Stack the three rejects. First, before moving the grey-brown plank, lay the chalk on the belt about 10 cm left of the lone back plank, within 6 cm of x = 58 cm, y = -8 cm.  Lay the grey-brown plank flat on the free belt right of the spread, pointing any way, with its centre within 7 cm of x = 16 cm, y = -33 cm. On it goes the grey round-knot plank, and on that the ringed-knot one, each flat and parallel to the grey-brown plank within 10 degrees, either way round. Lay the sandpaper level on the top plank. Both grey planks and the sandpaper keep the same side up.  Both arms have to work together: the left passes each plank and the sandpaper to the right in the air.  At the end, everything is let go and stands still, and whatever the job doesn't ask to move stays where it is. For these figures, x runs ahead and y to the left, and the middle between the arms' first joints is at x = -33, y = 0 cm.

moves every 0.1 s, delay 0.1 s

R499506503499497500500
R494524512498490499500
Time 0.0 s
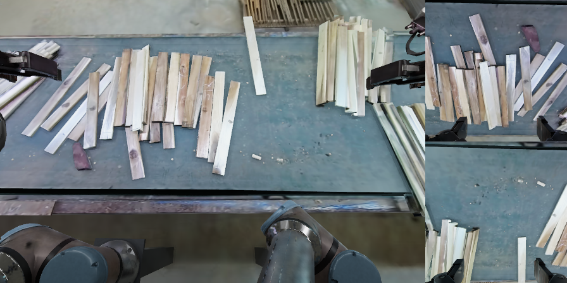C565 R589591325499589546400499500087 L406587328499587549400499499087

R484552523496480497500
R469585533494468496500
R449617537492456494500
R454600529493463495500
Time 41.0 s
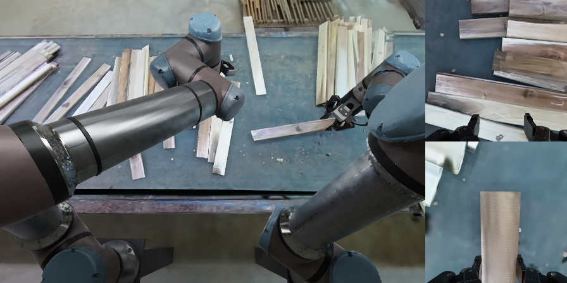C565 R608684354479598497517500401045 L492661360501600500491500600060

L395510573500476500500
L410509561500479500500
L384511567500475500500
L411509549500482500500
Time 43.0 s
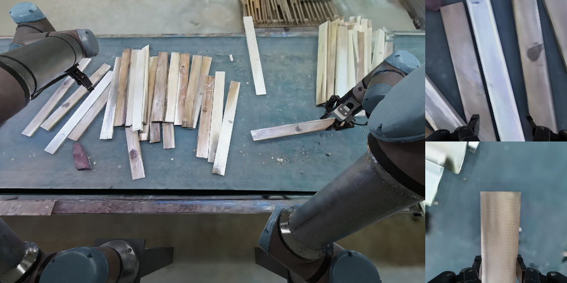C565 R607684354479598497517500401045 L360675393501600500418501557060

L430508481500488500500
L452506486500492500500
L470503491500495501500
L484502495
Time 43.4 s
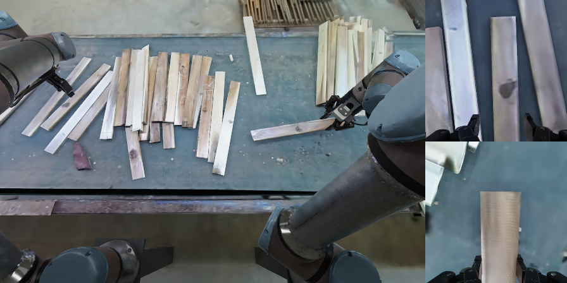C565 R607684354479598497517500401045 L342678388501600500412501548060

L492501498
L496500500
L498500501
hold
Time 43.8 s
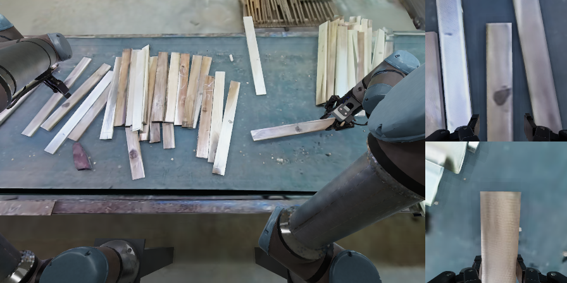C565 R607684354479598497517500401045 L340678388500600500412500547060

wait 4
R501504500 L501506500
R501508500 L502512499
R501508500 L502512499
R500512499499500501490 L502516498500499499500
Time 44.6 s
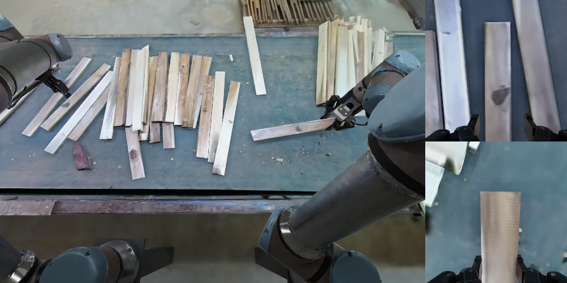C565 R608684354479598497517500401045 L339679388500600500412500547060

R500514499 L502519499
R500513499 L502518499
R500514499 L502520499
R500514499 L502522499
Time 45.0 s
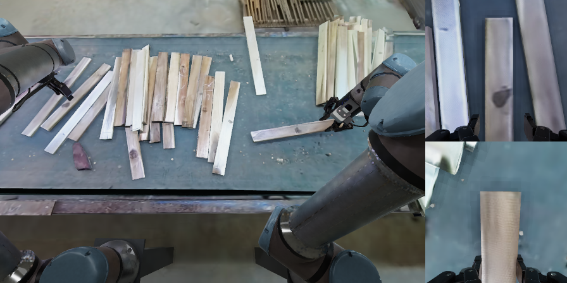C565 R608687354479598496517500401045 L339683388500600500411500546060

R499512499 L501520499
R499511499 L501520499
R499509499 L501519499
R499509499 L501517498
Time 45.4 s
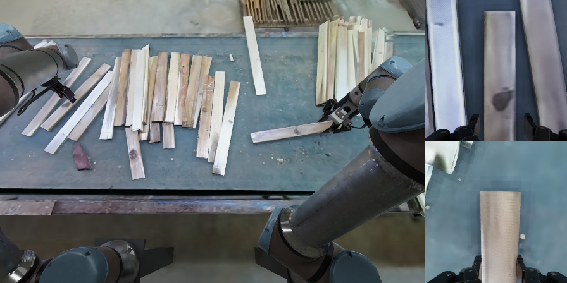C565 R608689354479598496517500401045 L340687388500600500411500546060

R499508499 L501515498
R499507499 L501511498
R499505500 L501507499
R499503500500500501527 L501505499500500500460
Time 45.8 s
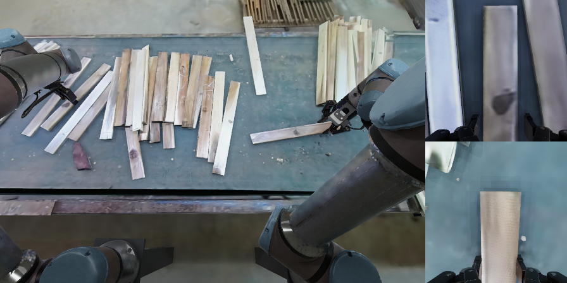C565 R608691354479598496517500401045 L340691388500600500411500546060

R499502500500500501527 L501503499500500500460
R499502500500500501527 L501502499500500500460
R500501499500500501527 L501501499
R500501499500500501523 L501501499499500500460
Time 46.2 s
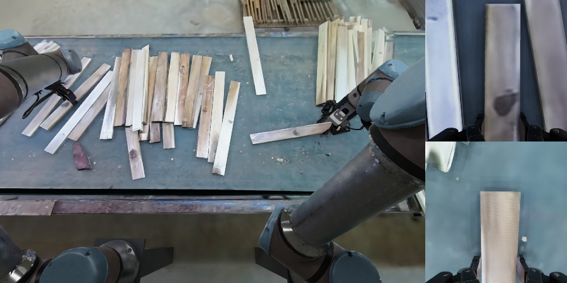C565 R608692354478598496517500401058 L340691388500600500411500546046

R500500499500500500506 L501499497499500500460
L501499497499500500460
L501499497
L501499498
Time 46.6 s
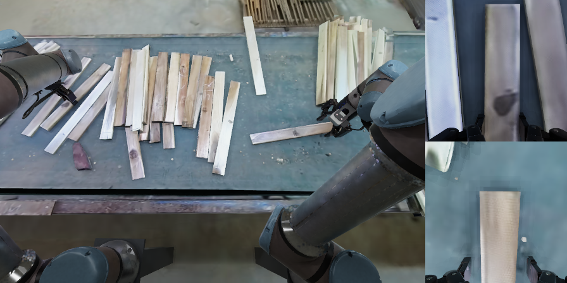C565 R608692354478597496517500401072 L340691388500600500411500546045

L501499498
hold
hold
hold
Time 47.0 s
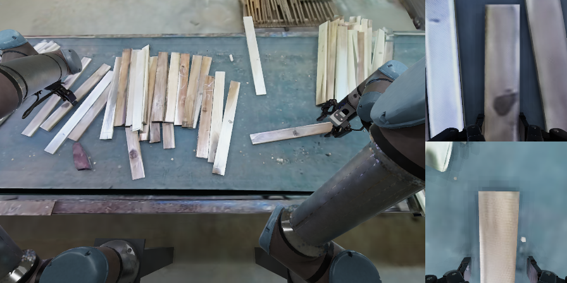C565 R608692354478597496517500401072 L340691387500600500411500546045

R500495501 L500493501
R500491501 L500487501
R500491500 L500487501
R500488501 L500483502
R500485501 L500480502
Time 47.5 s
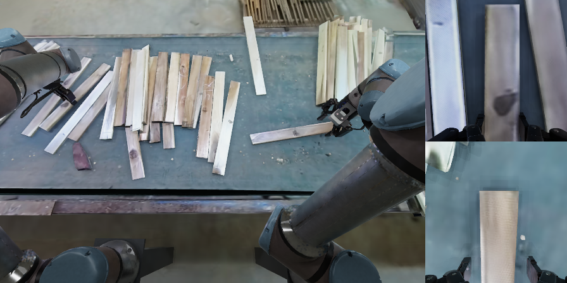C565 R608690354478598496517500401072 L340689387500600499411501546045

R500486501 L499481502
R500485500 L499479502
R500486500 L499477502
R500488500 L499479502
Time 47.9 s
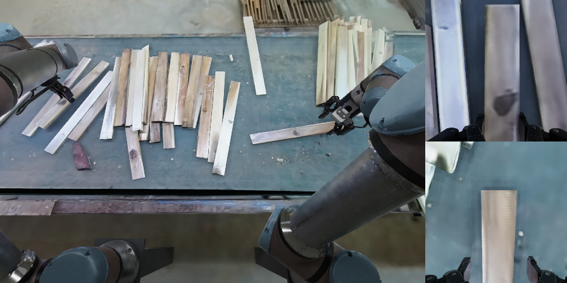C565 R608687354478598496517500401072 L340685387500600499411501546045

R501491500 L499481502
R501494501 L499484502
R501496501 L499487502
R501498501 L499488502
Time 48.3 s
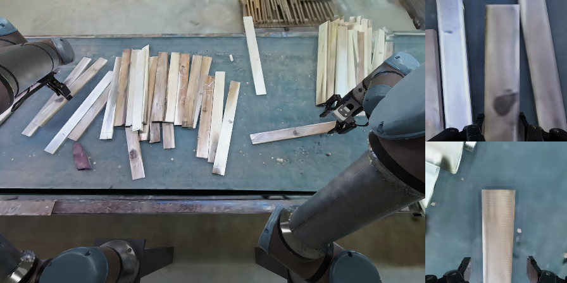C565 R608685354478598496517500401072 L340681387500600499411501546045

L499490502
L499491501
L499491501
L499492501
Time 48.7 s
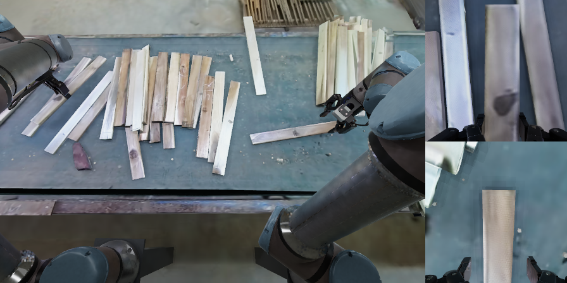C565 R608684354478598496517500401072 L340678387500600499411501546045

L499493502
L499493502
L499494502
L499494502
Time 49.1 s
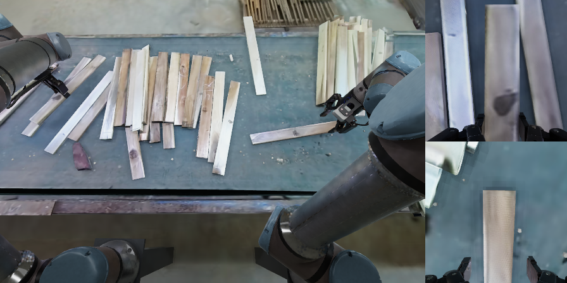C565 R608684354478598496517500401072 L340677387500600499411501546045

L499494501
L499494501
L499494501
L499494502
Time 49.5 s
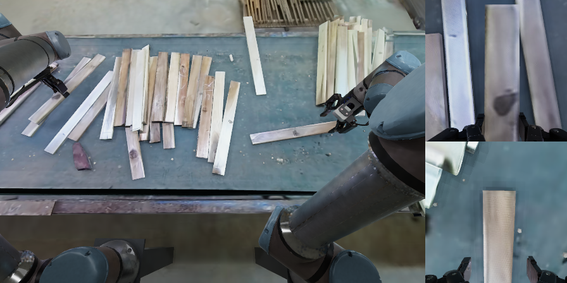C565 R608684354478598496517500401072 L340676387500600499411501546045

L499494502
L499494502
L499495502
L499496502
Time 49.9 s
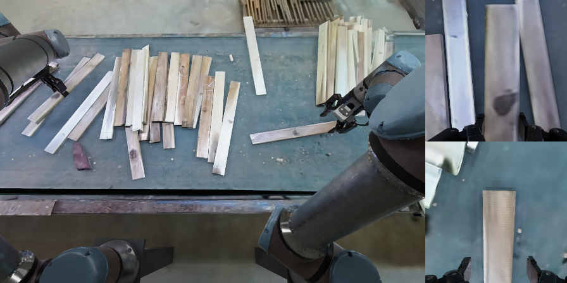C565 R608684354478598496517500401072 L340675387500600499411501546045

L499497501
L499497501
L500498501
hold
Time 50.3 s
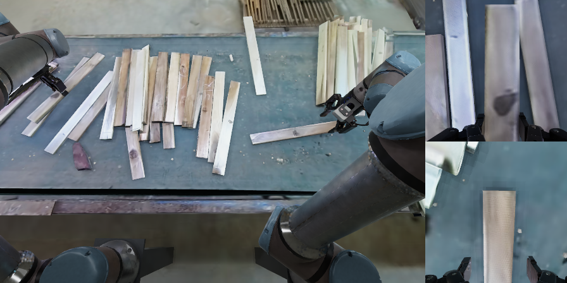C565 R608684354478598496517500401072 L340674387500600499411500546045

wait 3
R492497503
R471490512500501500500
R438480523500502499500
R401467532500503498500
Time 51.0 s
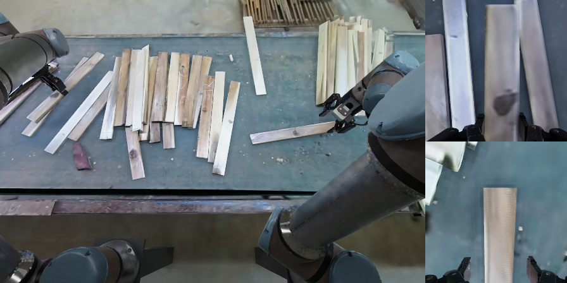C565 R605684355478597496516500401072 L340674387500600500411500546045

R366456535500504498500
R386462527500504498500
R369457520501504499500
R403468511501503499500
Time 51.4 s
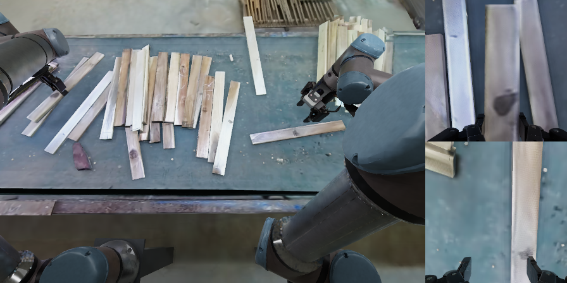C565 R580676362480598496514499401072 L340674387500600500411500546045

R387463505501504500500
R379460497501504500500
R402467495500503500500
R404468490500503501500
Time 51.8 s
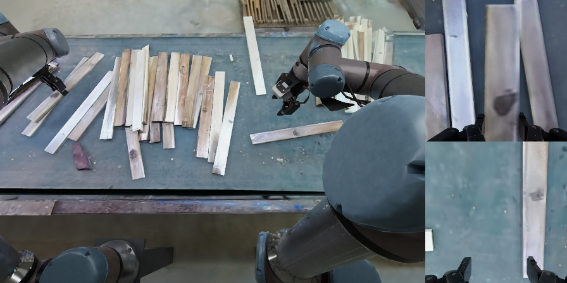C565 R553668364480598497510499401072 L340674387500600500411500546045

R425475490
R447481492
R466487495
R482492497
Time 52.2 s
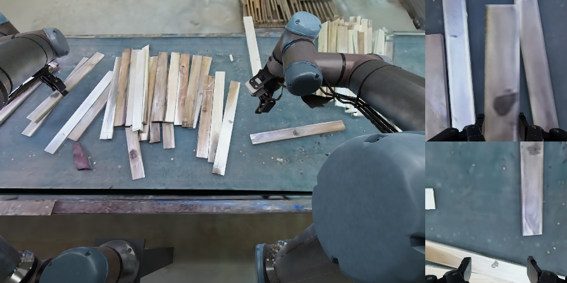C565 R534662362479598497508499400072 L340674387500600500411500546045

R491495499
R495497500
R498498500
hold
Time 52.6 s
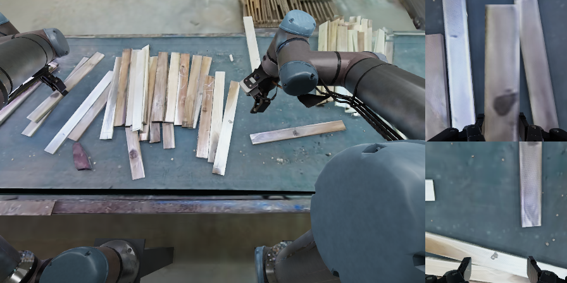C565 R530660361479598498508499400072 L340674387500600500411500546045

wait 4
L507500503
L529499510500505500490
L563497518500510500490
L603495526500517500490
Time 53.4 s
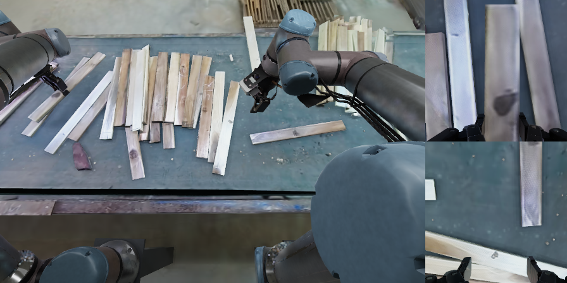C565 R530660361479598498508500400072 L342674388500600499412500547045

L644492529501524500490
L623494523501521500490
L650493517501525500490
L612495509500519500490
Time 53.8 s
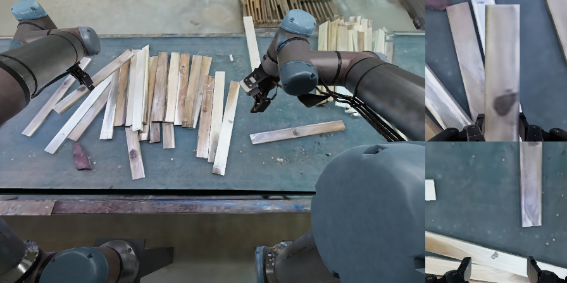C565 R531660361479598498508500400072 L370673394500600499420500560045

L643494502500524500490
L610495499500519500490
L643494488500525500490
L610495488501519500490
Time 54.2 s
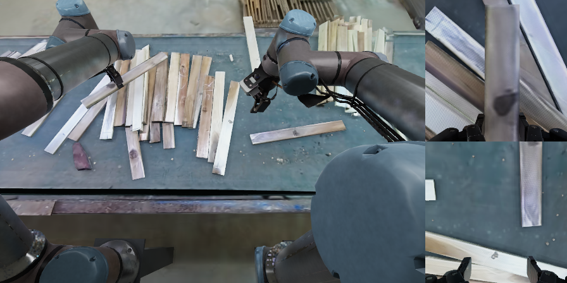C565 R531660361479598498508500400072 L401672396500600499433501574045

L641494474501525500490
L608496478501519500490
L635495462500525500490
L602496468500519500490
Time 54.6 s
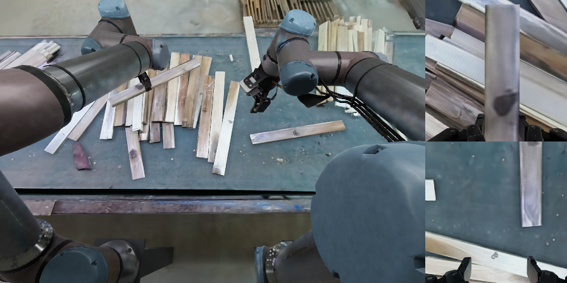C565 R531660361479598498508500400072 L431671392500600499447500585045

L624496452500524500490
L593497461500518500490
L609497447501522500490
L613497436501524500490
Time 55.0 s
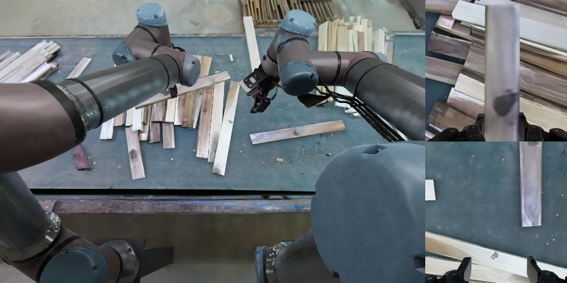C565 R531660361479598498508500400072 L458670382500600499464501593045

L591497447501520500490
L588497442500520500490
L575497446500518500490
L560498454500514500490
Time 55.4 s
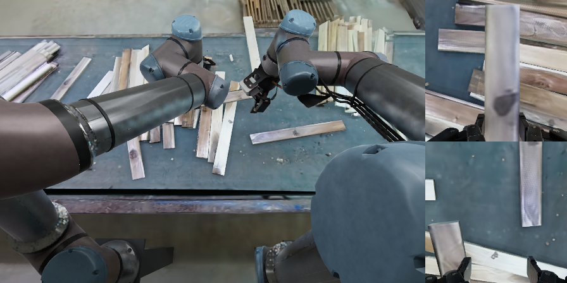C565 R530660361479598498508500400072 L482670369499600500481500598045

L541498467500510499490
L525499480500506499490
L513499490500503499490
L506499495
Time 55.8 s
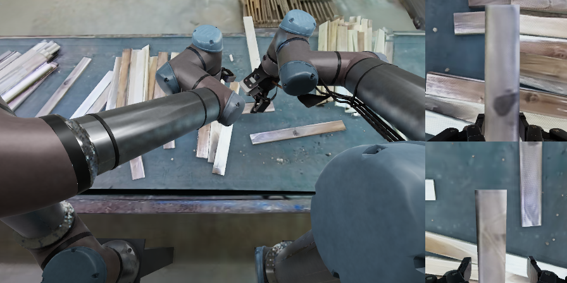C565 R530660361479598498508500400072 L494669360500600499490501600045

L503499498
hold
hold
hold
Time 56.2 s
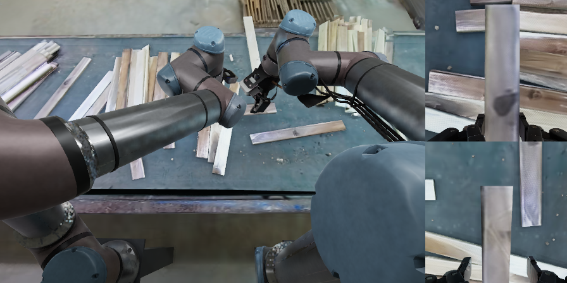C565 R530660361479598498508500400072 L495669359500600499491501600045

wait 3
R500505501500500499488
R500511502500500499488
R501517503501500498488
R501520503
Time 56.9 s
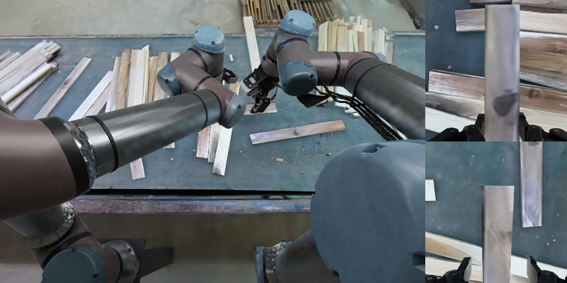C565 R531661362479598498508500400067 L495669359500600499491501600045

R501520502
R501520501
R500519501
R500516500
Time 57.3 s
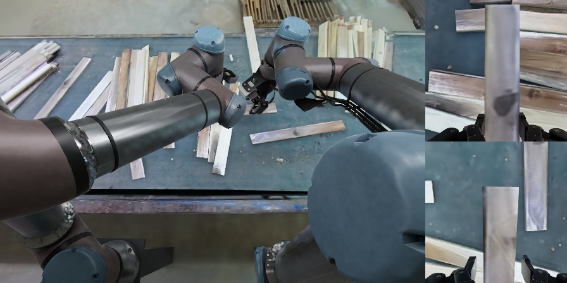C565 R531665362481598499508500400060 L495669359500600499491501600045

R500514500
R500512500
R500509499
R500506499
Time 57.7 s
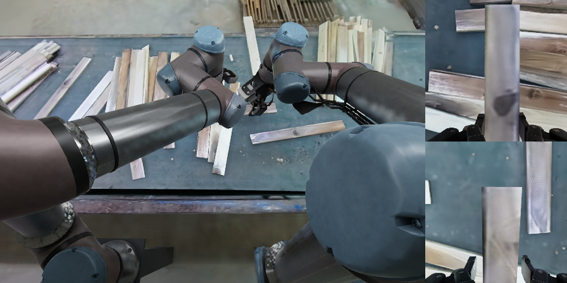C565 R531669362481598499508500400060 L495669359500600499491501600045

R500504499499500500460
R500502499499500500460
R500502500499500500460
hold
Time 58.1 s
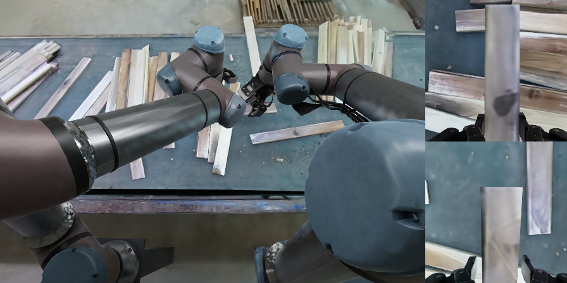C565 R531670362481598498508500400053 L495669359500600499491501600045

R500500501500500500460
R500500500500500500460
R500499500500500500460
hold
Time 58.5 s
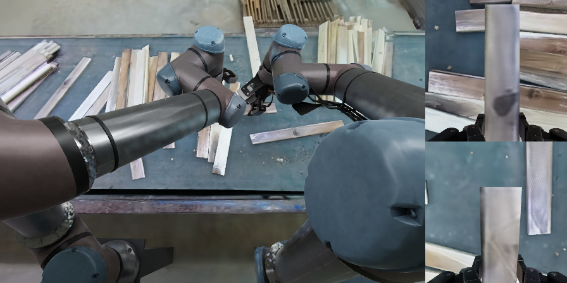C565 R531670362481598498508499400045 L495669359500600499491501600045

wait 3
L500500500500500500515
L500500500500500500515
L500500500500500500515
L500500500500500500515
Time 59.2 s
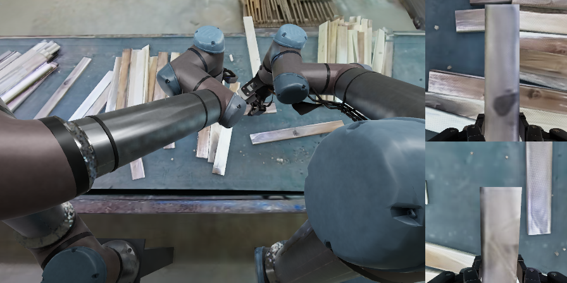C565 R531670362481598498508499400045 L495669359500600499491501600047

L500500500500500500512
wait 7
L500497500
L500495500
L500492500
L500491500
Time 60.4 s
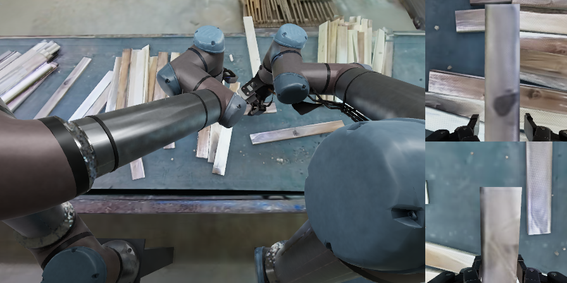C565 R531670362481598498508500400045 L495669359500600499491501600060

L500490500
L500490500
L500491500
L500491500
